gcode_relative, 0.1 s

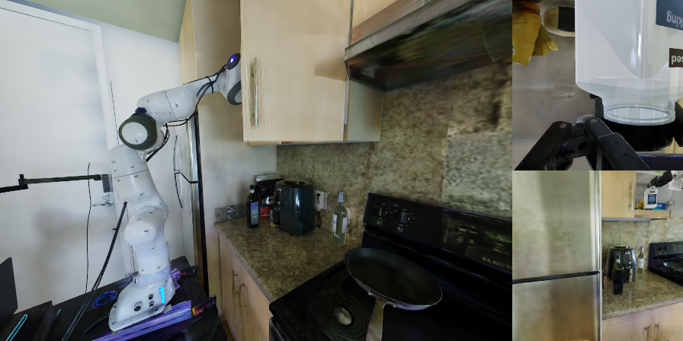R 622 -115 804, 95 18 -25, -19 98 -3, 55. Camera -41 -739 563, 61 78 -14, 79 -61 -1

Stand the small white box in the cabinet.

G91 G1 X0.2 Y0.2 Z-0.3 A0.2 B0.0 C-0.1 S15.6
